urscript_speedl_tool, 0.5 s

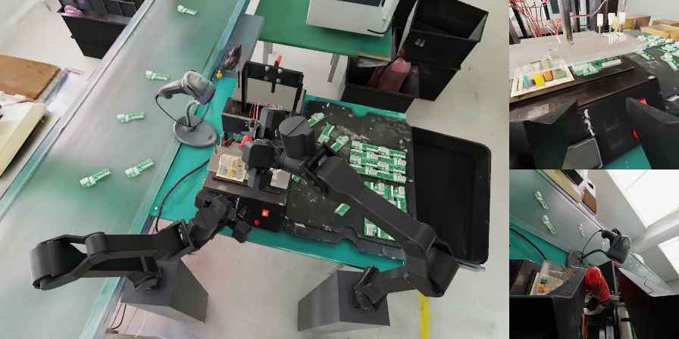R -12 608 426, -71 38 59, 17 -72 67, 30. L -34 837 362, 58 37 72, 78 0 -63, 51. Camera 942, 2 87 50, 100 -2 0

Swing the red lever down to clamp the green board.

speedl(in_tool([-0.026, -0.037, 0.017, -0.01, 0.00, -0.48]), a=5) # right
rq_move(163) # right
speedl(in_tool([0.000, 0.000, 0.000, 0.00, 0.00, 0.00]), a=5) # left
rq_move(105) # left
